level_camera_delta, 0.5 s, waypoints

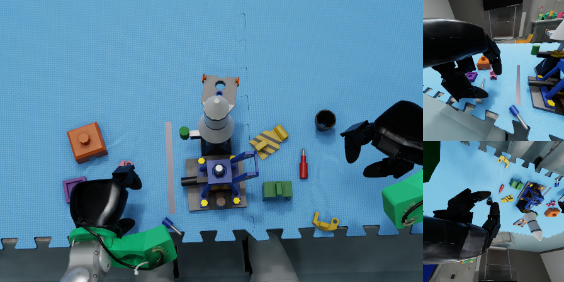R 222 850 224, -33 93 -16, -77 -17 61, 20, tips -2 69 133, -2 96 131, -43 38 56. L -133 979 187, 19 97 18, -17 21 -96, 47, tips 8 -58 135, 6 -111 136, -37 -38 67. Camera 1040, 0 96 29, 100 0 0

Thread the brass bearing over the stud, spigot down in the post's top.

R500500500500500500507t500500500i500500500 L425506469488517540507t500500500i500501500
